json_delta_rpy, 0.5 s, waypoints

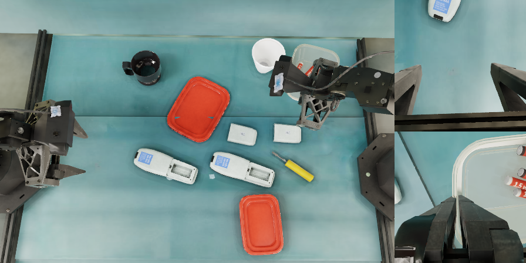R 177 -249 45, 22 1 -97, 94 -27 21, 1. L 10 241 157, 2 -46 -89, -100 -4 0, 66. Camera -144 7 835, 29 1 -96, 2 -100 0

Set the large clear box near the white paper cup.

{"right": {"position": {"x": 0.3, "y": 0.0, "z": 0.0}, "rotation": {"roll": 0.0, "pitch": 0.0, "yaw": 0.1}, "grip": 0.31}, "left": {"position": {"x": 0.0, "y": 0.1, "z": 0.1}, "rotation": {"roll": -0.1, "pitch": -0.1, "yaw": 0.0}, "grip": 0.99}}
